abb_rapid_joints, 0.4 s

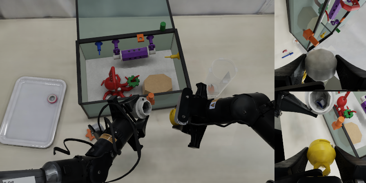R joints 25 71 -44 30 47 -69, 211 -105 200, 19 51 -84, 97 -23 8, 51. L joints -70 83 -32 -62 -39 -91, 235 5 212, 76 -50 -41, 62 37 69, 58. Camera 3 4 852, 40 1 -92, -2 -100 -1
T_ROB_R: MoveAbsJ [25.1,70.6,-44.3,30.1,47.0,-69.2], vmax, fine, tool0;
T_ROB_R: g_MoveTo 51.4;
T_ROB_L: MoveAbsJ [-70.3,83.5,-31.6,-62.5,-39.3,-91.2], vmax, fine, tool0;
T_ROB_L: g_MoveTo 57.7;

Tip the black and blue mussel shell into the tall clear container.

T_ROB_R: MoveAbsJ [29.1,78.5,-43.9,18.0,45.5,-60.0], vmax, fine, tool0;
T_ROB_R: g_MoveTo 10.9;
T_ROB_L: MoveAbsJ [-70.2,82.7,-30.7,-62.4,-39.1,-91.0], vmax, fine, tool0;
T_ROB_L: g_MoveTo 16.7;
